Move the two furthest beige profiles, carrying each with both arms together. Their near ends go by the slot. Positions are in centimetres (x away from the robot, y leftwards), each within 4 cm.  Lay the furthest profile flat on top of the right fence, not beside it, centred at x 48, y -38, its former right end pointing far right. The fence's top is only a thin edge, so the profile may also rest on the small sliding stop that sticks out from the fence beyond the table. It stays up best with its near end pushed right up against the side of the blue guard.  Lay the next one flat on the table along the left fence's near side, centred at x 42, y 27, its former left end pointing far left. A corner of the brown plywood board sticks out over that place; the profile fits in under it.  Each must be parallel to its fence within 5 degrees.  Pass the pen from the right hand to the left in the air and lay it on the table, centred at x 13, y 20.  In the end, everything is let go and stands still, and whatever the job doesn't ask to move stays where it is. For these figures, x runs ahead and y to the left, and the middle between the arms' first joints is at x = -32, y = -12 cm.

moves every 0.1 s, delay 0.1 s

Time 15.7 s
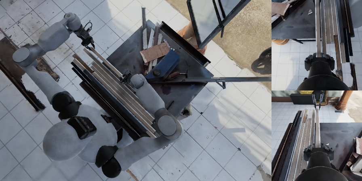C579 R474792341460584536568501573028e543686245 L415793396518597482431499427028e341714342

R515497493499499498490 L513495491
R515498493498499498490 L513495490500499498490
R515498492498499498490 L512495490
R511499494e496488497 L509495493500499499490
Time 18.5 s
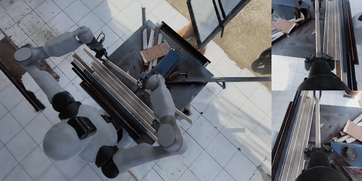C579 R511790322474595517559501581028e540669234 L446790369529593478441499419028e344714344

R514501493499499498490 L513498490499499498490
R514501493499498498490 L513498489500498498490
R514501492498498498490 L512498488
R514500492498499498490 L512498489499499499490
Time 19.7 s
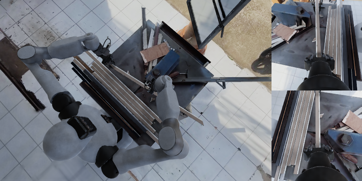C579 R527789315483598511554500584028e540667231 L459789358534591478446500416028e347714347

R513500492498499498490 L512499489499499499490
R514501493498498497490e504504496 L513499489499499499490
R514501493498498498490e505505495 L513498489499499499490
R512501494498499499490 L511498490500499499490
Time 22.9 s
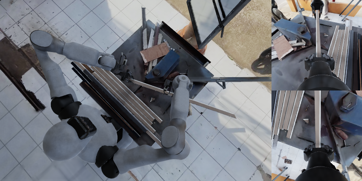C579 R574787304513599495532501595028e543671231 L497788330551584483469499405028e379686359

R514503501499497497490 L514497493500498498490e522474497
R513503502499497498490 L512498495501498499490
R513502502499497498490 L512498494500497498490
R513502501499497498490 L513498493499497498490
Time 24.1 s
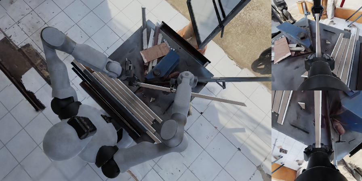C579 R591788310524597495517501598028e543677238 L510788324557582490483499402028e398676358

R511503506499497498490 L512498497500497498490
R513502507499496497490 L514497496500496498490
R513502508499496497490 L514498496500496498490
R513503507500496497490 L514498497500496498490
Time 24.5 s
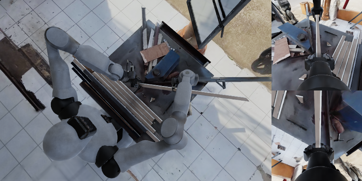C579 R595788313528596495513501599028e543680240 L514788323558581492488500401028e402675358

R513503507500496497490e504511503 L514497497500496498490
R513503507499496497490e504512503 L515496496500496498490
R512503507499496498490 L514497497500496498490
R510502505499497498490 L512497497500497498490
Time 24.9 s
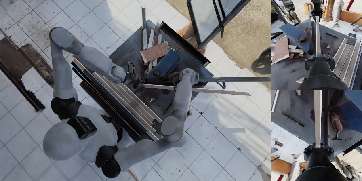C579 R601788317532595497506501600028e544683242 L519788321560580496494499400028e408676358

R509503506500498498490 L511498500
R509504506500498498490 L512499501500498498490
R509505506500497498490 L512499500500498498490
R508504505500498498490e504512502 L510499499500498498490
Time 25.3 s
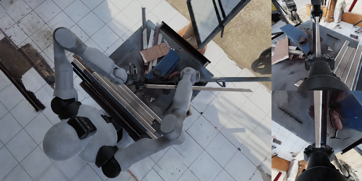C579 R604789319535594498503500600028e544685244 L522789321561579498497500400028e411676358

R507504505499498498490e505513501 L510498500
R505505504 L508499500500498499490
R506504504500499500490 L508498500
R505503503500498499490 L508498500
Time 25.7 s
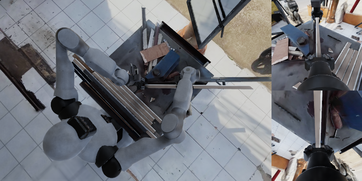C579 R606790322537593499501501600028e544689245 L524789322561579499499500400028e414677358

R505502503 L508498501500499498490
R503502502 L505498500
R502503502 L504499501
R502504502e504510499 L505499501
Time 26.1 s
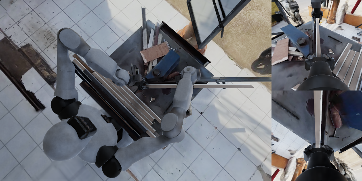C579 R607790323537593499500501600028e545690245 L525789322562578500500500400028e415677358

R503504503500499499490e504511499 L506500502
R502505502 L506500501500499499490
R502504503 L506500501
R503503503 L506499502
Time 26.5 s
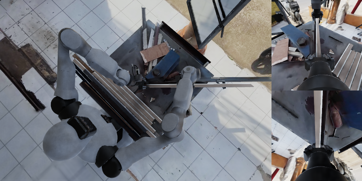C579 R609791324538592500499501600028e545693246 L527790322562578500501500400028e416678358

R503503503 L505499503
R503503503500500499490 L505499503
R503504503 L505500502
R503504503e502510501 L506500502
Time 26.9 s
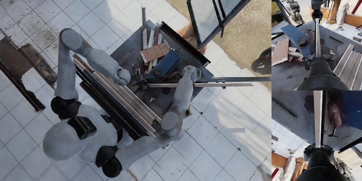C579 R610791325539592500499500600028e545694247 L528791323563578501502500400028e417678358

R502503502e503510500 L505500501
R500503501 L503499500
L503498499
L502498499
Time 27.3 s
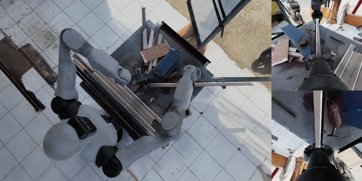C579 R610792326539592500499501600028e545696247 L528791324563578501502500400028e418678358

L502498499
L502498499
L502498499
L502498499
L502498499
L502498499
L502498500
L502498500
L502498500
L501499500
L501499500
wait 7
L501499500500499500515
L501499500500499500515
L500500499500500500513
R503498499 L495505502
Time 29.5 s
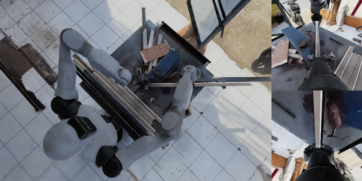C579 R609793326538592500499501600028e545697247 L530789323564577501501500400041e418678358

R503497499 L495505502
R503498499 L495506502
R502498499 L495506503
R502498499 L491501503
R502498499 L487496502
R502498499 L485494501
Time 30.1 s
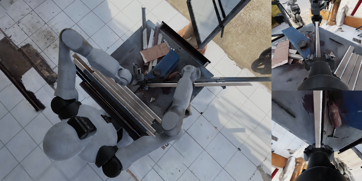C579 R610793326538592500499501600028e545697247 L529787323565576500501500400042e415677358

R503498499 L484495501
R502498499 L484495501
R502499499 L484494501
R502499499 L485494501
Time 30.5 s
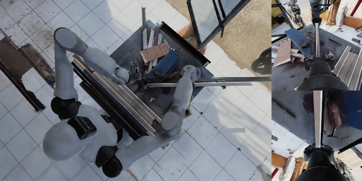C579 R610792326539592500499501600028e546697247 L526782323564576501501500400042e411675357

L485494501
Re503505497 L488499501
R506500500e502508500 L487502499
R507502501500502501490 L484503498
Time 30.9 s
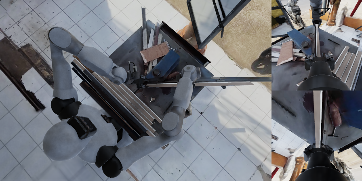C579 R611792326539592500499501600028e546698247 L523779323565576501501500400042e406674357

R507501501 L485503498
R505500504500502500490 L486503499
R505501504500503500490 L486503498
R505502505 L486503498
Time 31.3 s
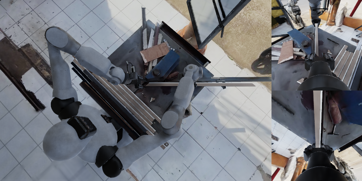C579 R614792327539592498502501600028e545701250 L520777322565576501501500400042e403673357

R504501503 L488504499
R503500503500502500490 L489504500
R501501504500503500490 L489504499
R499502506 L488504499
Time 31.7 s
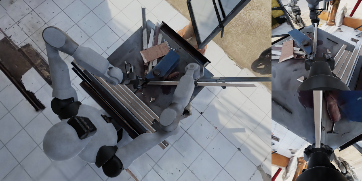C579 R615792328540592497504501600028e543703253 L518776321565576501501500400042e400673357

R499501506501502501490 L488505499e493504502
R500500505500503501490 L489505500
R500500504 L492504499
R500501505e499505502 L493505499
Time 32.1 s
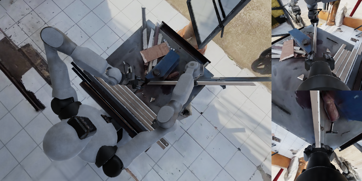C579 R616792329539592496507502600029e541706256 L516776321564577501501500400042e399673357

R499501505e500505501 L494505500
R498502506e498504503 L494506500
R497501507e497503504 L494505501
R498501505e498501502 L494505501
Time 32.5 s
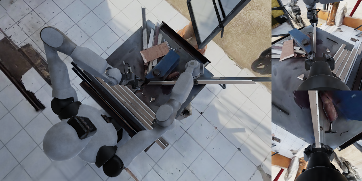C579 R616792331539592496507502600029e540709258 L516776321564576501501500400042e398673357

R498503503 L494506500
R499505502 L494506500
R499506502 L494506500
R499506502e502501497 L494506500
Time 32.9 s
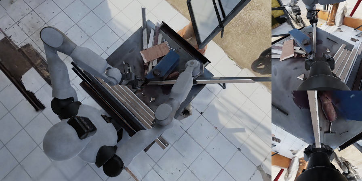C579 R616793331539592496507502600029e539710259 L516776321564576501501500400042e398673357

R499505501e503500497 L494506500
R498504501e503499496 L494506500
R498503501e503498497 L496505501
R497503501e503498497 L497503501
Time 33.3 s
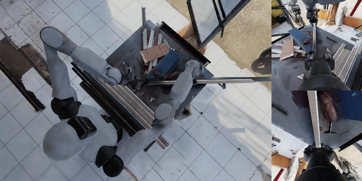C579 R616794331539592496507502600029e539710259 L515777321563577501502500400042e398673357

R498502501e503498497 L499502501
R498502501 L499501500
R498502501e502498497
R498502501e502498497
R498502501
R498502501e503498497
R498502501e503498497
R498502501e502498497
R498502501e502498497
R498502501e503498497
R498502501e503498497
R498502501501500500521e503498497
R498502500501500500521e503498497
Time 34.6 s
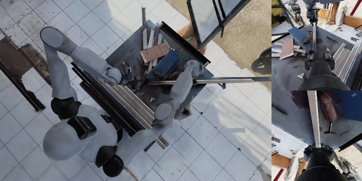C579 R616794332539592496507501600037e539710259 L515777321563578501502500400042e398674357

R498501500500499501519
R499501500500500500506
hold
hold
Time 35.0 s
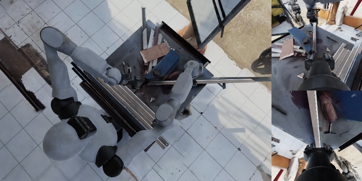C579 R615794332539592497507501600049e540710258 L515777321563578501502500400042e398674357

hold
R498495500
R496489500
R494486500
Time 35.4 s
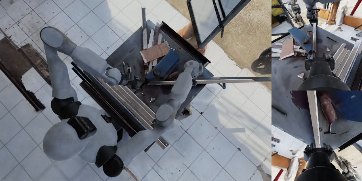C579 R615792332540592496507501600049e540708258 L515777321563578501502500400042e398674357

R493486501
R492487501
R495491498500499501495
R498495494500500501495
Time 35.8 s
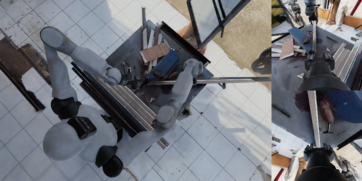C579 R613787332540592497507501600048e541704255 L515777321563578501502500400042e398674357

R499498493
R497498495
R497498496
R498498496
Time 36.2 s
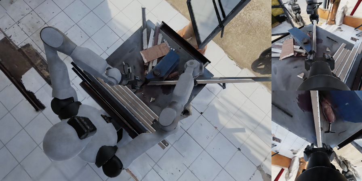C579 R613786329539592497507501600045e543701253 L515777321563578501502500400042e398674357

R499498496
R499498495
R499498495
R499498496
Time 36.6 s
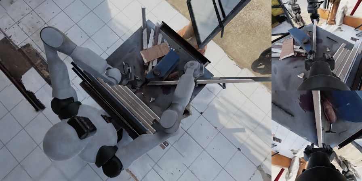C579 R613785327539592497507501600045e544700250 L515777321563578501502500400042e398674357

R499498496
R499498496
R499498496
R499498496
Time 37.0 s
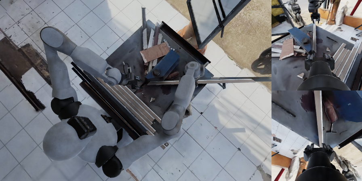C579 R613784326539592497507500600045e545698248 L515777321563578501502500400042e398674357

R499498495
R500499496
R500500498
Re498496501
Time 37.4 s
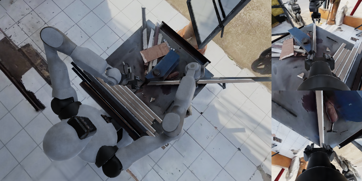C579 R613784324539592497508500600045e546697247 L515777321563578501502500400042e398674357

Re498496501
hold
R498500501
R498500501
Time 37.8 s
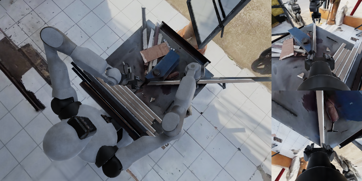C579 R613784324539592496508501600045e545696247 L515777321563578501502500400042e398673357

hold
L501502500e501499499
L502505500501503499500e505494497
L504509500501506498500e509487493
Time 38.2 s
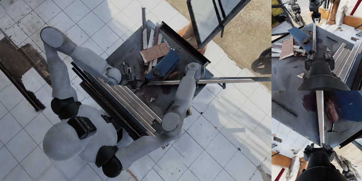C579 R613784324539592496508501600045e545696247 L515778320564577500500500400042e400672356

L503513503502509498500e513481490
L499516505503512498500e516477486
L492519507504515500500e518474482
L483522510505518502500e520472478
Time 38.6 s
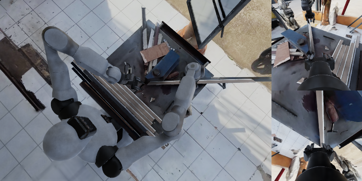C579 R613784324539592496507501600045e545696247 L514784319565576489481503402042e406663350

L472522514506520504500e520470475
L459521518506521507500e518471473
L449517521505520509500e516473471
L442513525505519511500e514475471
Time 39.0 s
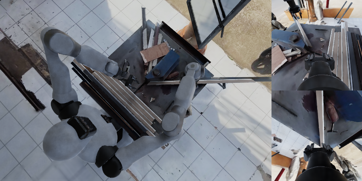C579 R613784324539592496507501600045e545696247 L499792322552582475450506414042e413652340

L440508526505517512500e512479473
L444503525504514511500e510483477
L455500520503510509500e507487482
L472499514502505506500e504493489
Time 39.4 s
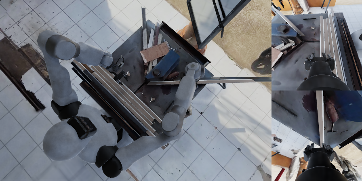C579 R613784324539592496507501600045e545696247 L476794330533590470432500427042e417645332

L490499507501502502500e501497495
L499499503
hold
hold
